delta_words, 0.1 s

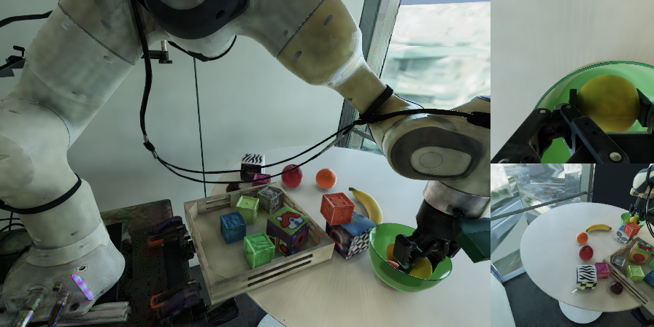R 363 422 334, 0 100 0, -98 0 -19, 56. Camera 480, 1 48 88, 100 -2 0

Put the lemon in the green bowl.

R left 1 up 1 near 2 tipaway 0 open 14
